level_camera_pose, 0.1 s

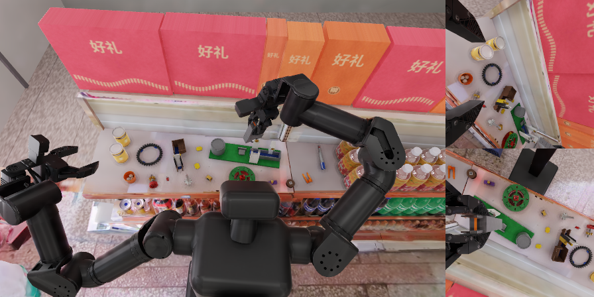R 129 816 596, -19 98 10, -40 -16 90, 28. L -470 812 471, 44 58 68, 83 1 -55, 103. Camera 1088, 1 85 53, 100 -1 0
R532704399481598510460484590028 L383703368544558568583501445103

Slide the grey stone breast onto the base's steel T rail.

R531705400481598509462485591017
